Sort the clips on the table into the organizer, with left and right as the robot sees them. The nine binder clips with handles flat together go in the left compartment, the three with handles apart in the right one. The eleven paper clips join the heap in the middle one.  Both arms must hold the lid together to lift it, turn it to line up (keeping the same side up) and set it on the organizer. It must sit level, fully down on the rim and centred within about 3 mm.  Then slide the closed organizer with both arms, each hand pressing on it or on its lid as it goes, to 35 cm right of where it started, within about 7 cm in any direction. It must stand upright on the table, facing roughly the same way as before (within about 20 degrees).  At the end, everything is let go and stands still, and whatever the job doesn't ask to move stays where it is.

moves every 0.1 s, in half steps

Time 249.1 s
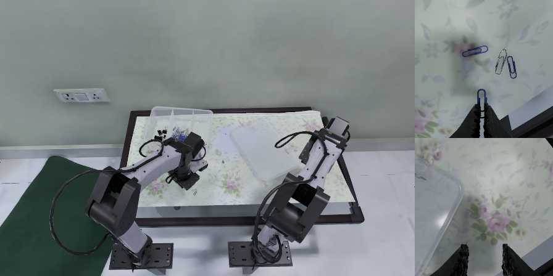C555 R586697363520596522579498438030 L470713351498600503572504431006

hold
hold
hold
L499484514502492500500
L497466526504486500500
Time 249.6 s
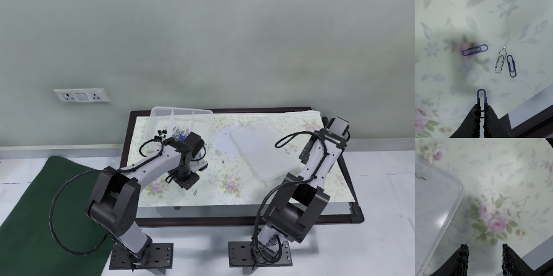C555 R586697363520596522579498438030 L471712351499600504572504431006

L492452548506478498500
L485452559506472500500
L475464567504468500500
L473478569502468502500
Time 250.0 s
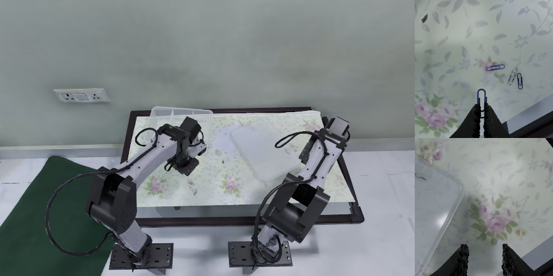C555 R586697363520596522579498438030 L470702361502599511579505439006

L471490571500468504500
L473492573500468504500
L472494579502468502500
L472498581502468502500
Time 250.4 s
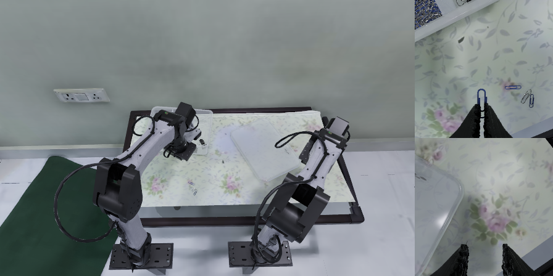C555 R586697363520596522579498438030 L468698373502599514586505450006

L470504583502466502500
L472510585502466502500
L472518585504466502500
L472526587504466500500
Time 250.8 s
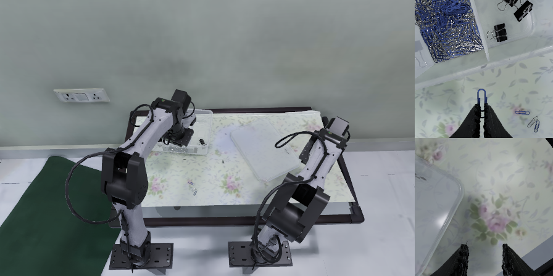C555 R586697363520596522579498438030 L466696386502598517592505462006

L472536587504466500500
L472544591506466500500
L476556587508466498500
L478564585508466498500
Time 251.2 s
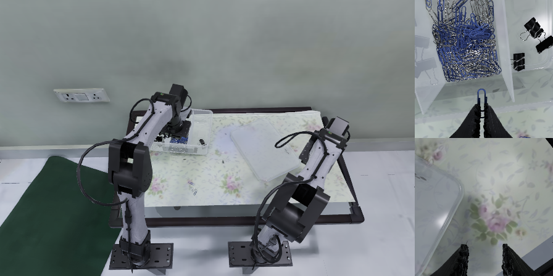C555 R586697363520596522579498438030 L463701395501599517597503475006

L482574583512468499500
L484580581514470499500
L487578569512476499500
L485576557510482500500
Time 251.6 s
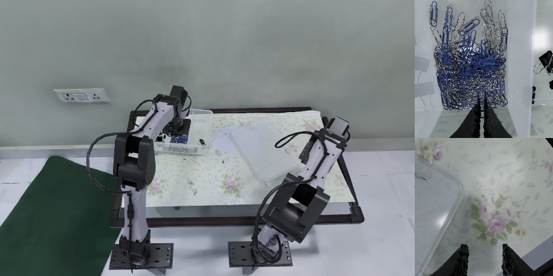C555 R586697363520596522579498438030 L463709403502598520599502484006

L486572543508488502500
L484568533506490502500
L485558525504490504514
L483552519502490504508
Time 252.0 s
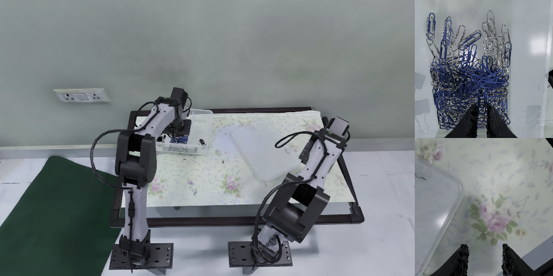C555 R586697363520596522579498438030 L464713406502597522599501485010

L483544517502490504500
L481538513500490504500
L482518507500490504500
L482496501500490504500
